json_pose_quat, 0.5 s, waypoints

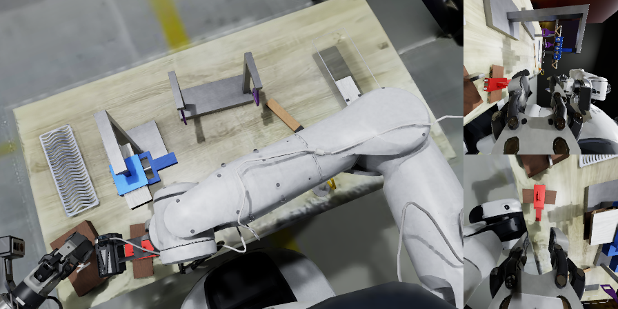R 295 108 189, 7 33 -94, 98 -19 1, 40. L 358 260 183, 48 -86 -18, 5 -18 98, 38. Camera 219 -15 908, 24 -11 -96, -40 -91 0
{"right": {"position": [0.295, 0.108, 0.189], "rotation": [0.106, -0.758, -0.629, -0.134], "gripper": 0.040}, "left": {"position": [0.358, 0.260, 0.183], "rotation": [0.614, 0.749, 0.176, 0.176], "gripper": 0.038}}

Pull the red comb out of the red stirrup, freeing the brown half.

{"right": {"position": [0.288, 0.155, 0.144], "rotation": [0.083, -0.776, -0.614, -0.115], "gripper": 0.039}, "left": {"position": [0.372, 0.306, 0.177], "rotation": [0.590, 0.774, 0.157, 0.167], "gripper": 0.039}}
